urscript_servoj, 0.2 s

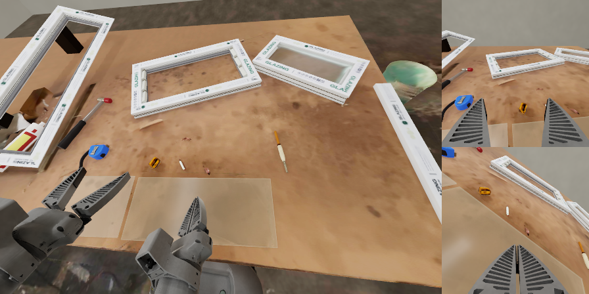R joints -58 -4 -36 -89 -12 -60 3, 481 -18 39, 81 11 -58, 44 -77 46, 2. L joints 64 -1 1 -108 -1 65 1, 507 209 159, 89 -2 -46, -2 -100 1, 119. Base. Camera 411 -143 531, 46 14 -88, 12 -99 -10
servoj([-1.0114, -0.0739, -0.6255, -1.5488, -0.2032, -1.0444, 0.0455]) # right
rq_move(250) # right
servoj([1.1256, -0.0167, 0.0190, -1.8860, -0.0088, 1.1415, 0.0107]) # left
rq_move(2) # left
set_base([0.000, 0.000, 0.0000])

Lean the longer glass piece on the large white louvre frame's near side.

servoj([-1.0093, -0.0708, -0.6273, -1.5358, -0.2047, -1.0297, 0.0423]) # right
rq_move(247) # right
servoj([1.1243, -0.0171, 0.0181, -1.8868, -0.0088, 1.1434, 0.0121]) # left
